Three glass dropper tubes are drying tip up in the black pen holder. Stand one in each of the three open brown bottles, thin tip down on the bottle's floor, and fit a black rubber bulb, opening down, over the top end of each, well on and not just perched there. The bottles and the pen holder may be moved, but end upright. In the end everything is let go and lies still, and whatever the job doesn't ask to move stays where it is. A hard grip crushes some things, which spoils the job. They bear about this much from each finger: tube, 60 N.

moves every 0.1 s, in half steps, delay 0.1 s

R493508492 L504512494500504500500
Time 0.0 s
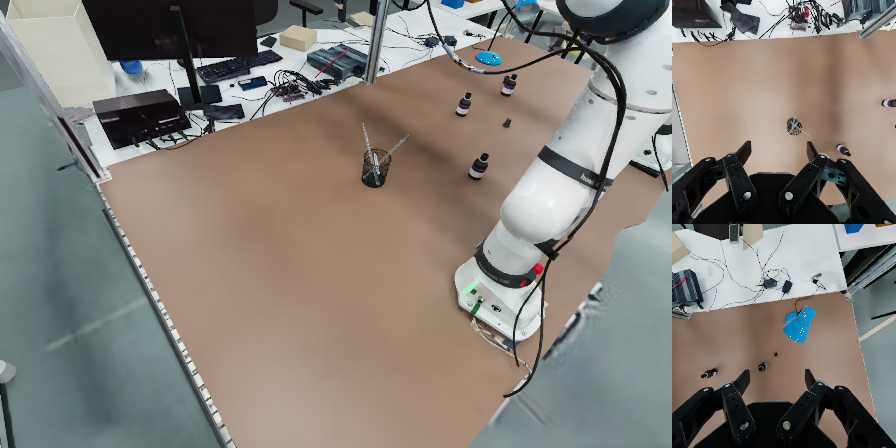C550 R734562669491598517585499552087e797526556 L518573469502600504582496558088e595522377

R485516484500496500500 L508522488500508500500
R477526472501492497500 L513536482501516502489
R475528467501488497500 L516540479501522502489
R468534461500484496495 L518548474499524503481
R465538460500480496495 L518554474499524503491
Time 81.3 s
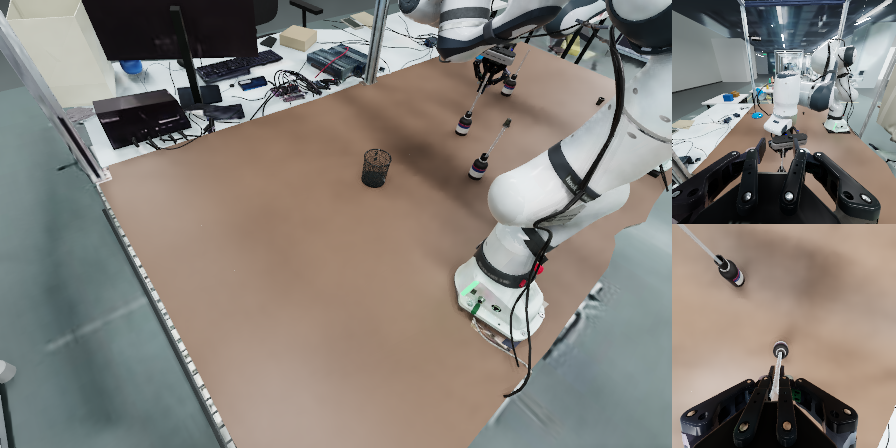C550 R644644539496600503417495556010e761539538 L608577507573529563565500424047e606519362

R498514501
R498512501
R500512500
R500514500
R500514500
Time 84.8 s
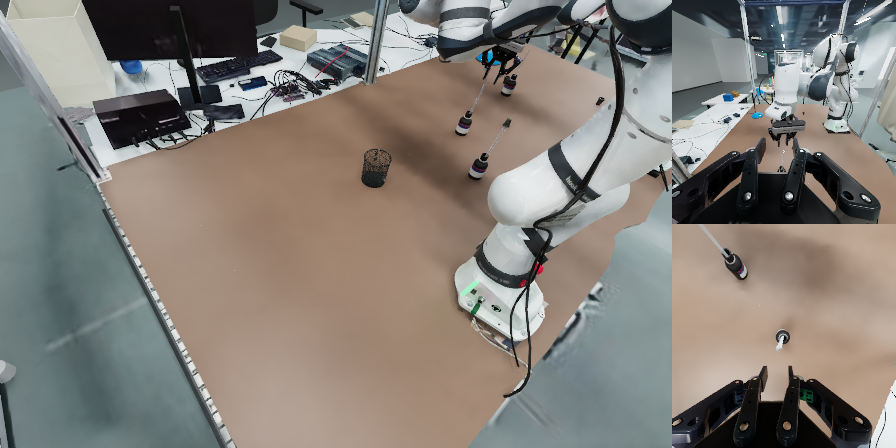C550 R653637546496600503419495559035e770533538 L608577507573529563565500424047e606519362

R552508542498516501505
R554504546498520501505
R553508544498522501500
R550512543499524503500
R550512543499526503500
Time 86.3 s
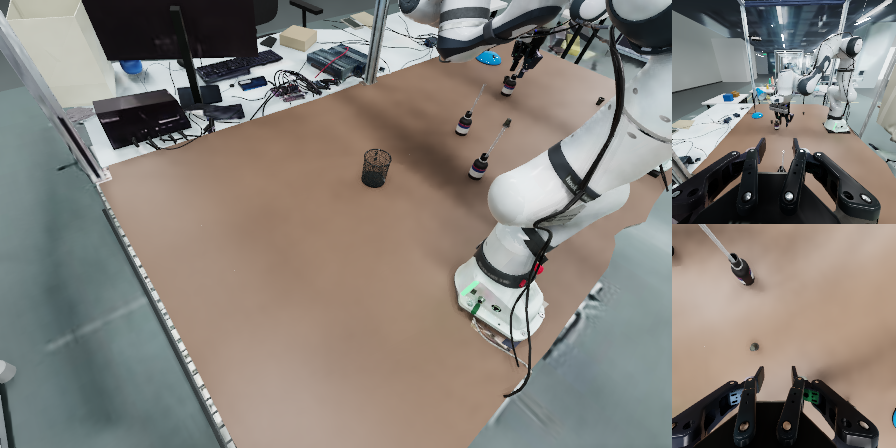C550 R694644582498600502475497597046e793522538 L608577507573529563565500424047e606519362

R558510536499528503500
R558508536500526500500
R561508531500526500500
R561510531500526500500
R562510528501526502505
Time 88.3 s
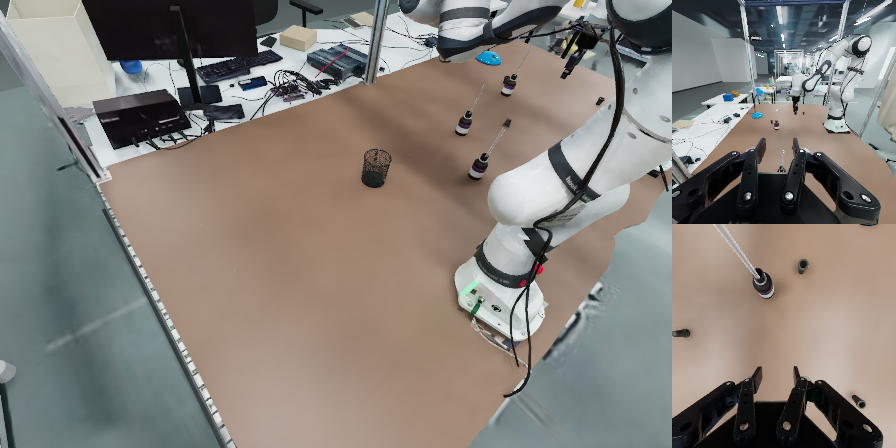C550 R762653605499600501571500570053e819519524 L608577507573529563565500424047e606519362

R571508514500526500500
R569508512502526499500
R568506511501526497500
R571506512499526498500
R571506514500526500500
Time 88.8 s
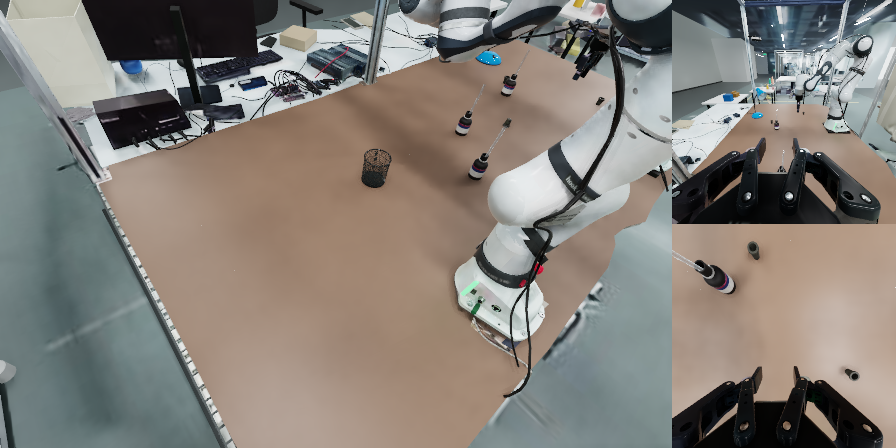C550 R780655608499600500586501550053e822520520 L608577507573529563565500424047e606519362

R571506512500526500500
R570508510502526499500
R571508512501526497500
R571508512499526498500
R569506512499528498500
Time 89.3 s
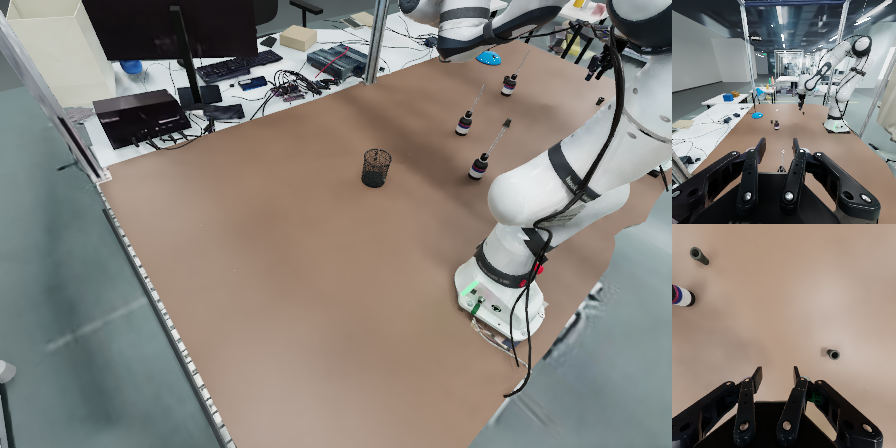C550 R798657611499600500596501527053e822520518 L608577507573529563565500424047e606519362

R570508514499526498500
R572508515501524497500
R571508514500524500500
R571510514500522500500
R565510514499516498500
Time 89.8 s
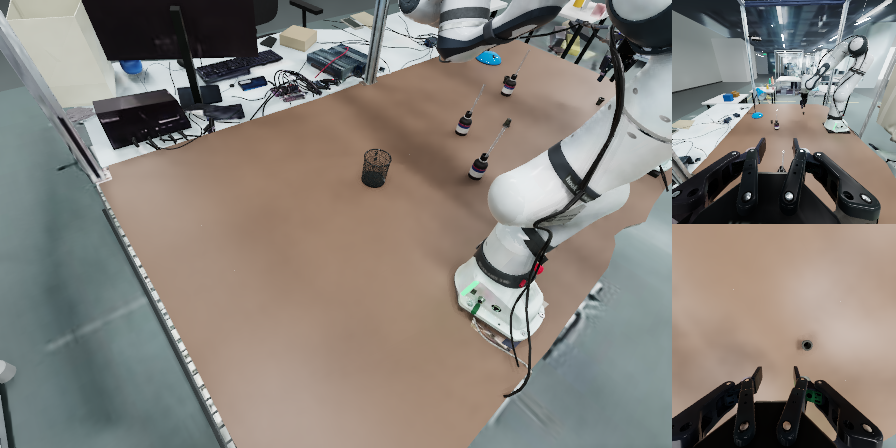C550 R817658614499600500600501502053e822520520 L608577507573529563565500424047e606519362

R556510513501512497500
R537506507499508498500
R527514505
R521520505500502500500
R524522506
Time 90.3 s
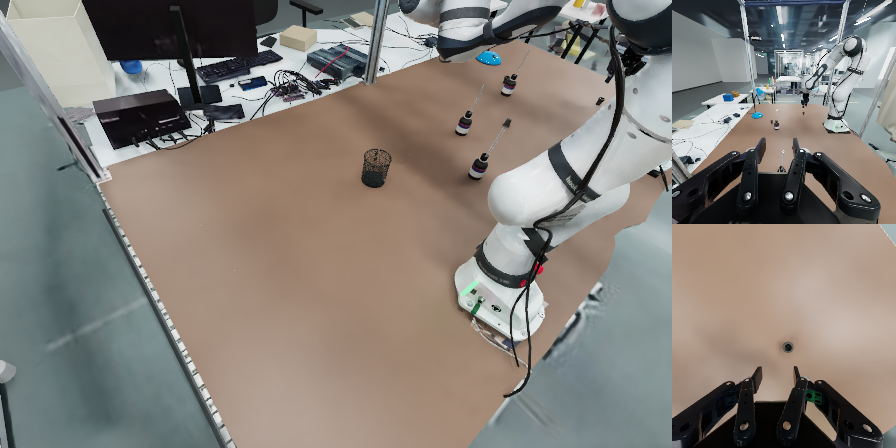C550 R827661616500600499600500494053e821519525 L608577507573529563565500424047e606519362

R519516504
R510510503
R503510503
R503514503
R501516502
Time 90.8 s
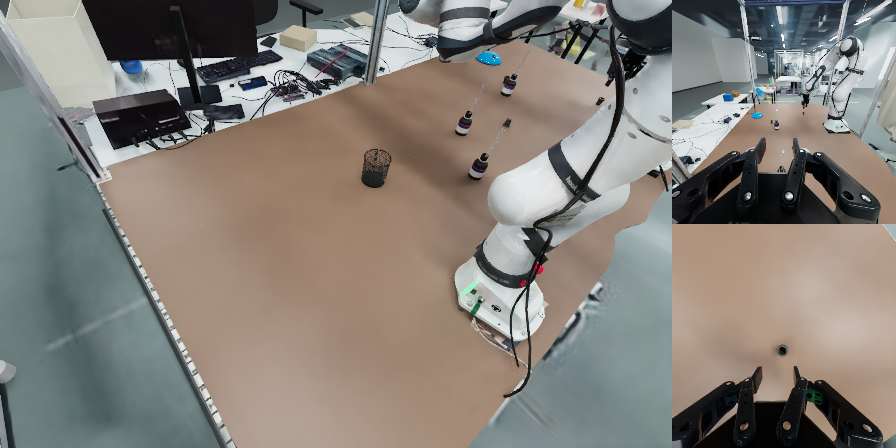C550 R831665616500600500600500493053e821519530 L608577507573529563565500424047e606519362

R501516502
R498512501
R500506500
hold
hold
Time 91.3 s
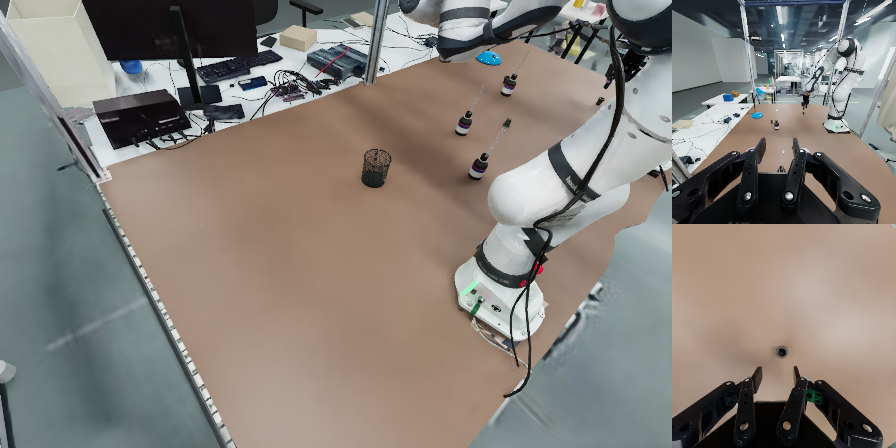C550 R831668616500600500600500493053e821519533 L608577507573529563565500424047e606519362

hold
R503508507
R505518513
R507532519
R508538521
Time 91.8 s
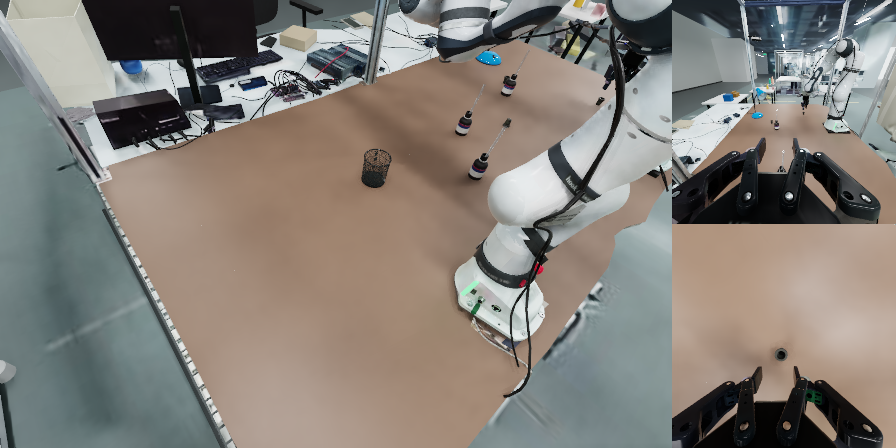C550 R831670618500600500600500493053e820520537 L608577507573529563565500424047e606519362

R505524513
R503520507
R500520504
R501528504
R501526504
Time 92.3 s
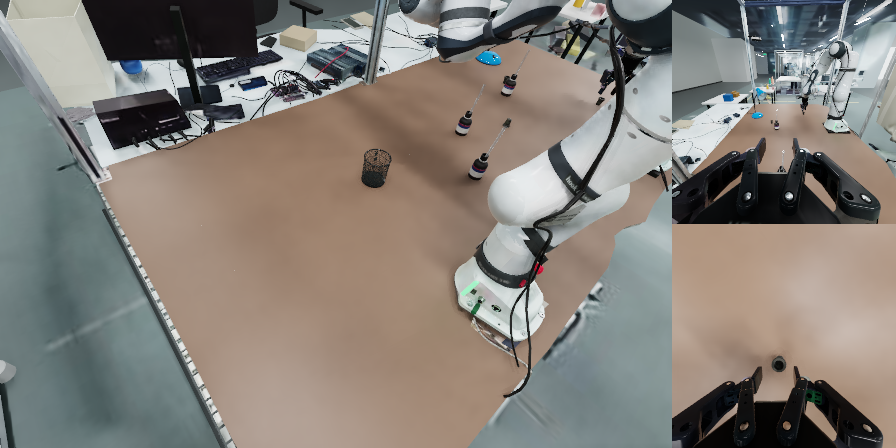C550 R832677620500600500600500493053e818521547 L608577507573529563565500424047e606519362

R499516503
R498512501
R498512501
R499514503
R499514503
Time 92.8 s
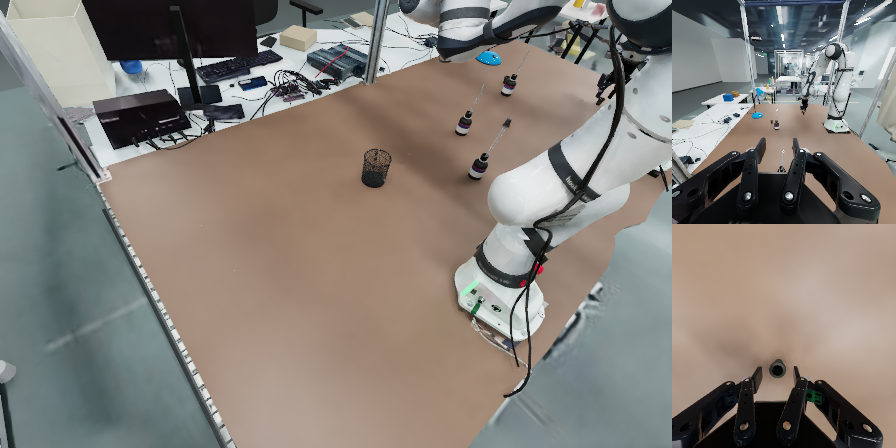C550 R832681620500600500600500493053e817523553 L608577507573529563565500424047e606519362

R499512503
R498506501
hold
hold
hold
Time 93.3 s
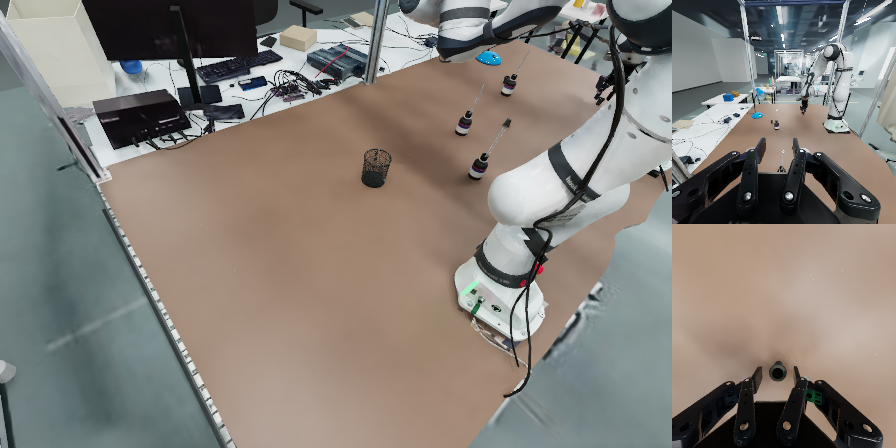C550 R832683620500600500600500493053e816524555 L608577507573529563565500424047e606519362

R501500502500502500460
R501500502500502500460
R500500500500500500460
R499500498500500500461
R500500500500500500471
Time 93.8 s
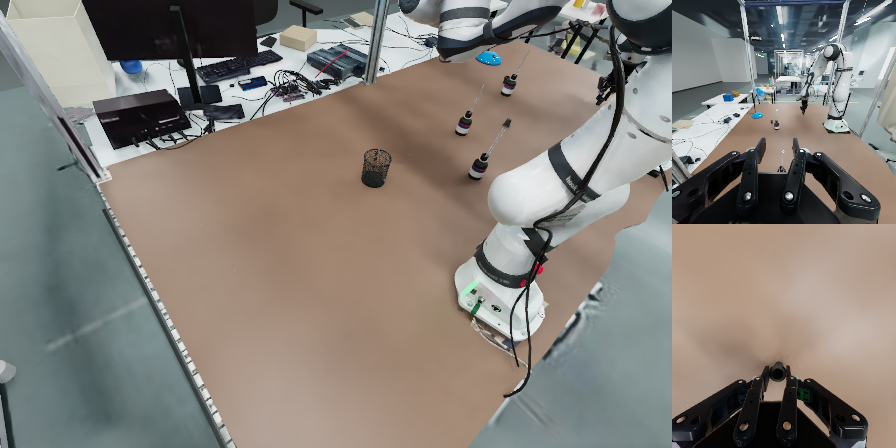C550 R832683621500600500600500493028e816524555 L608577507573529563565500424047e606519362

R499500498500500500473
R499500498500500500473
R499500498500500500473
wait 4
R500488500 L509504507
R500474500 L521506516500502500500
R496452501 L535512530501504497500
R494442500 L538514537501506497500
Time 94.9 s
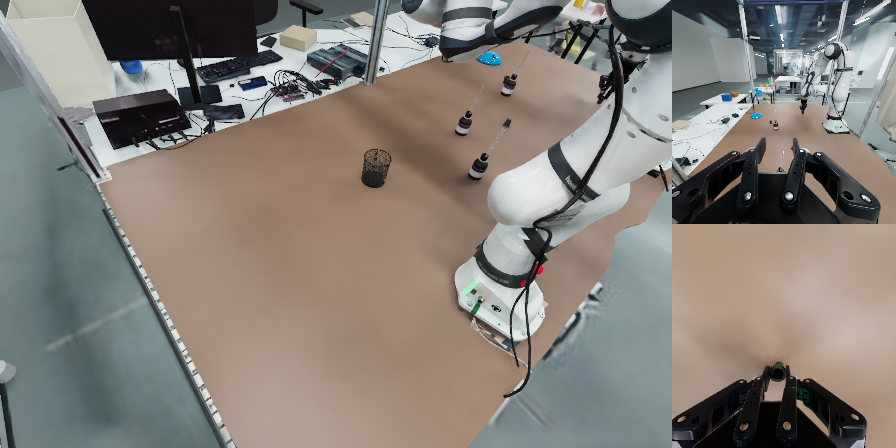C550 R832679620500600500600500493027e817523551 L611578508573529562564500424047e606519363

R472444500 L539516541501508497500
R454450498498498501490 L541512540502508499500
R459468498 L528508528
R457472499498494507490 L530510527501504497500
R451472499497488510490 L538510533501506497500
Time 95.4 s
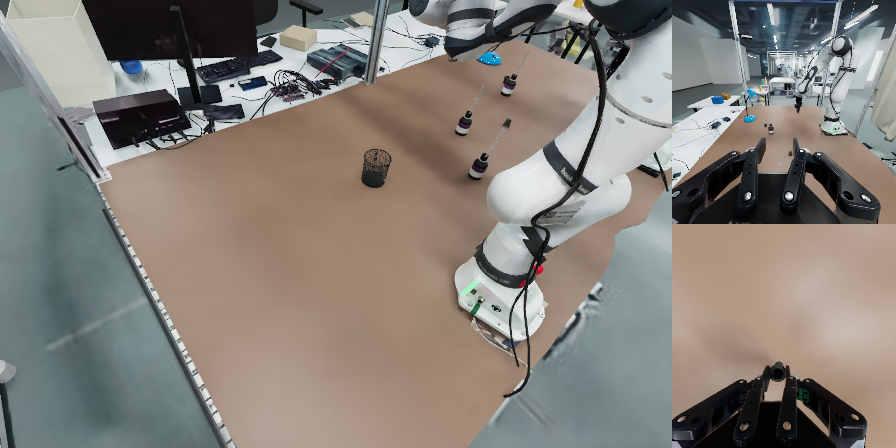C550 R824668620499600499600501494027e820520536 L621581517577527558560499420047e606520373

R431466498496482517490 L549516544501508497500
R432466500494478519490 L546518547501508497500
R436472501495476526490 L541514540503506497500
R434472499495474526490 L542512538503506497500
R431470498497474527490 L542514538502506499500
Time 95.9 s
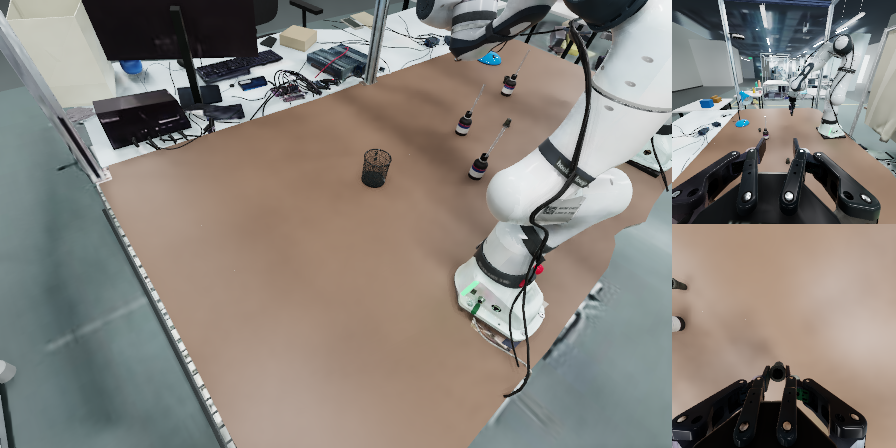C550 R808661618484599493598517513027e821519531 L632584526581525553554499416047e606523383

R432470500499474526490 L540514538502506499500
R432470500500476528490 L540512538501506497500
R432470500499476526490 L539514536501506497500
R432470502502476527490 L539514536501508497500
R432470502502476527490 L537512535501506497500
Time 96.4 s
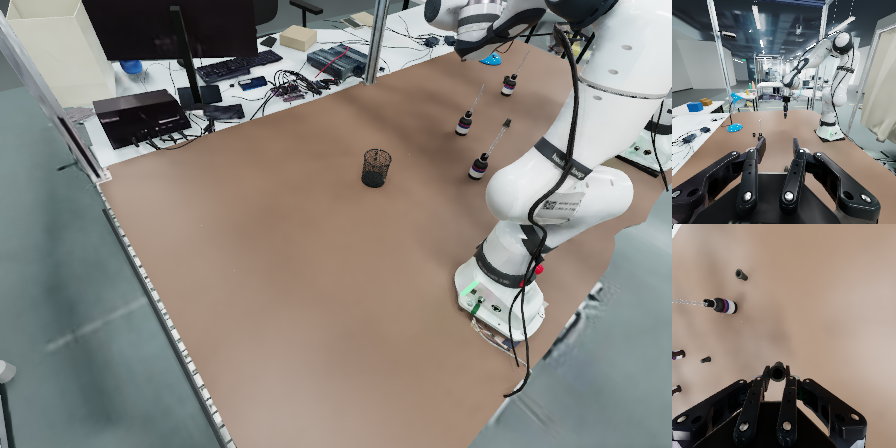C550 R790653617465593486586538535027e822519531 L643588534585523548549499413047e606527394

R434470499504476528490 L537512535501506497500
R434470499504476528490 L536512533502506499500
R434470499504478528490 L536510533502506499500
R434472499504480528490 L534512534501506497500
R433470498507480529490 L534512532
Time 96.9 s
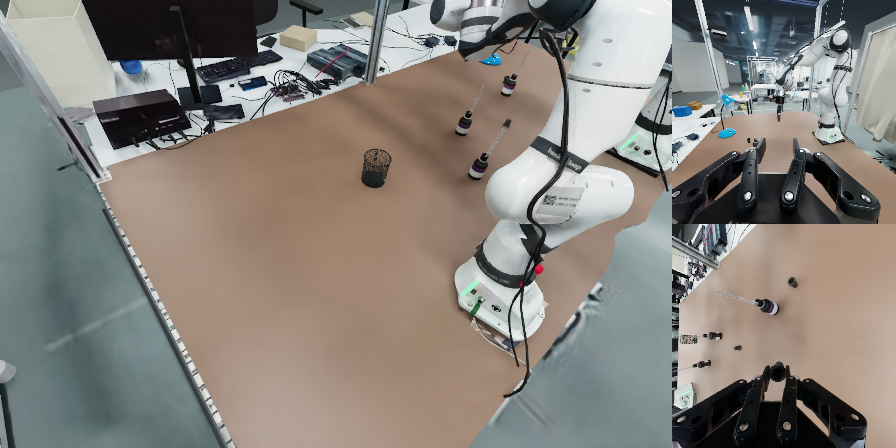C550 R773646615447582479565555553027e823520533 L653591542588521543544499410047e607532403

R435470492509480529490 L532512533501504497500
R438468489509480529490 L532510528502506499500
R436468488509482531490 L533510530501506497500
R437468485509482531490 L531512527
R438470483511484530490 L530512527501504497500
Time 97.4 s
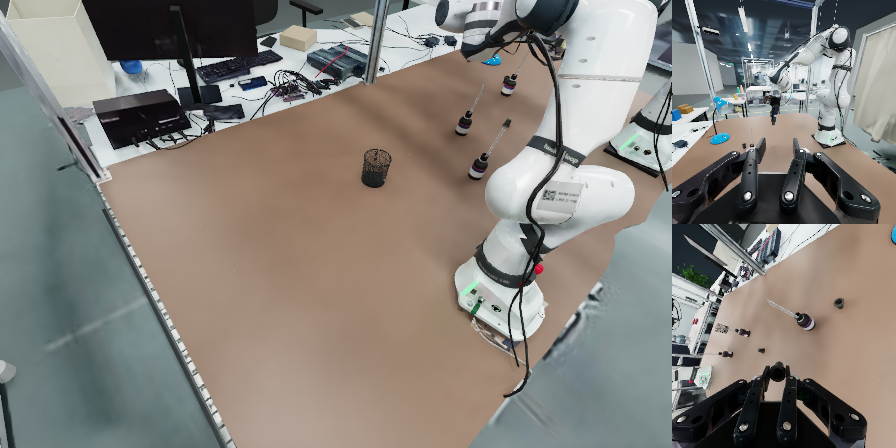C550 R756638611432568473538564567027e822520535 L662593549590519539540499408047e609538411

R439468480511484530490 L529508525502504499500
R440466478514486531490 L529508525501506497500
R445466474514486531490 L527510520
R446466471515488533490 L523510517
R447466469515488533490 L520508514500502500500
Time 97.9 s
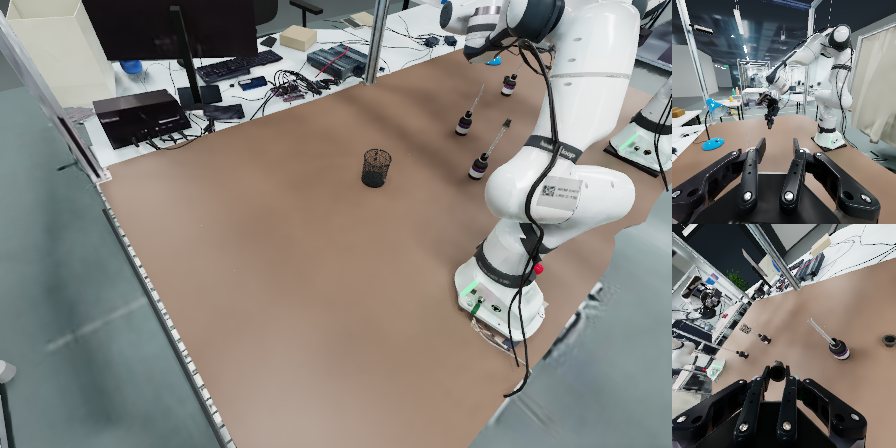C550 R741630604420551469510563577027e822520535 L669596555592517536537500407047e610544418

R447466467515490533490 L520504514
R448466464514490531490 L516506513
R450466463516492530490 L514508510
R452466463516494532490 L513506506
R451464461516494532490 L511504507
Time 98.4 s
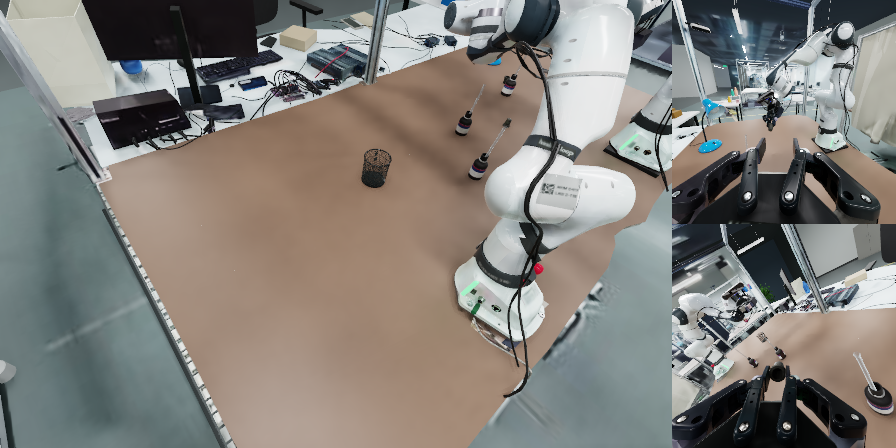C550 R728621593412531465485551585027e823520535 L674596557592517536536500407047e611546420

R452466463516496532490 L509504507
R450466463516496532490 L509504507
R449466462516498532490 L508506505
R452468463516498532490 L508504505
R450468463518500532490 L506504504
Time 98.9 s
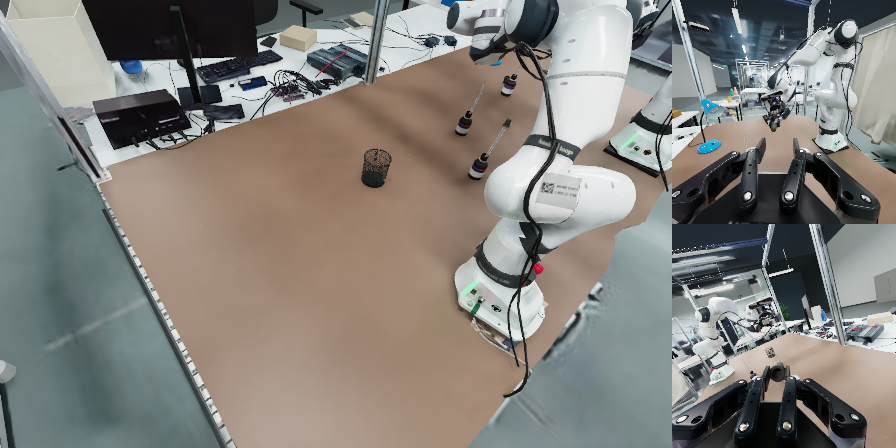C550 R716613582407510464469531590027e822520535 L676597558592517535536500407047e612547421

R450468463516502532490 L506504504
R450468463516502532490 L506504504
R450470463516502530490 L506504504
R449474468514504525490 L504504505
R451476473511504517490 L503502503
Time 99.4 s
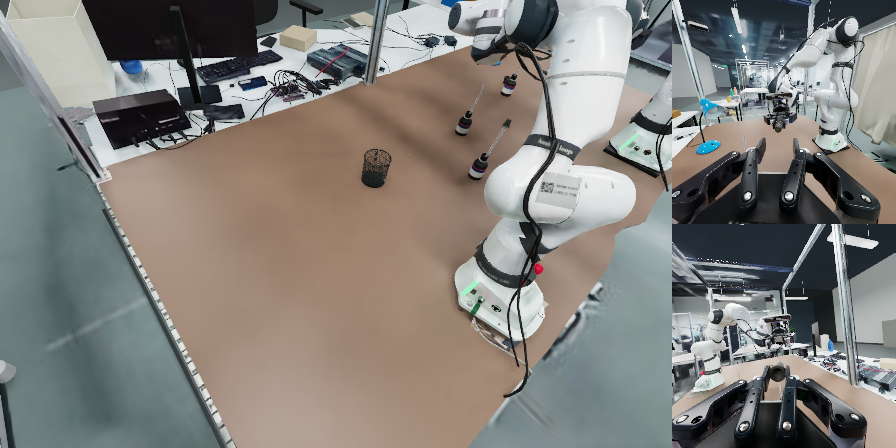C550 R704605571407490464463509592027e818520537 L677597558592517535536500407047e613548421

R468482484506504511490 L501502504
R473488491503502507490 L503502503
R474490493503502507490 L501504504
R471492492505502507490 L503504503
R475492497 L501504504
